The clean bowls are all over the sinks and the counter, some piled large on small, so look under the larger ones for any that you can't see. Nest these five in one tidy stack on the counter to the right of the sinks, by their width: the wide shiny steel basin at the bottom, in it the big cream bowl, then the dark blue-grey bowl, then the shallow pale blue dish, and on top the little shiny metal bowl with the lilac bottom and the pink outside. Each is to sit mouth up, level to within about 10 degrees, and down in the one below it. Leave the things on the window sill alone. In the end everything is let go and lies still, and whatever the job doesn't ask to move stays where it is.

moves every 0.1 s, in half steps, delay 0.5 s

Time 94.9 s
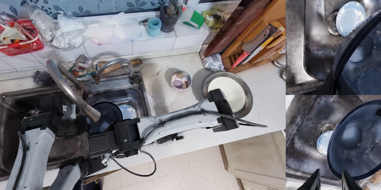C568 R482652268478595522427469561031 L448666273534593513584464540005

R498558513505498497500
R506546513504498495500
R507530512
R508520509
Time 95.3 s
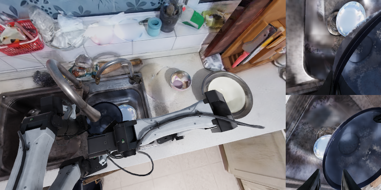C568 R479657268475594523429466561031 L448666273534593513584464540005

R508514509502498496468
R510514508504498495468
R511514507503498493488
R508512505502496496495 L501502495
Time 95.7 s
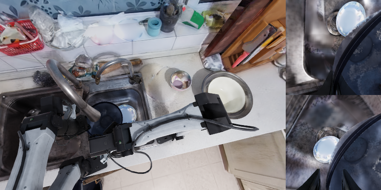C568 R478664268476594524428466561031 L448666273534593513584464540005

R508512505502496496495 L501502495
R508512505502496496495 L501502495
R492498510505498504495 L495510480489502504527
R476484514508498514495 L491518466481502507527
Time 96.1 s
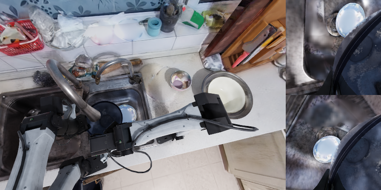C568 R478665269476594524429466561005 L448666274533593514584464540005

R475484513508498514495 L487500454478502506520
R475480513508500516495 L480484444474504507500
R509478523506512510495 L471456452480488505500
R542478535505522504495 L462440460486472504500
R583474553503532501495 L432456457489456504505
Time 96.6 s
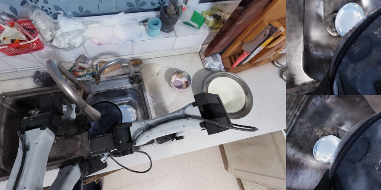C568 R479665269476594525429466561005 L449665274534593514584463540011

R610466567500540500495 L409480450490446506505
R635458580499548498495 L397502445484442505511
R648458583498552497495 L401510448486446504509
R657456585500556496495 L414508454488454503513
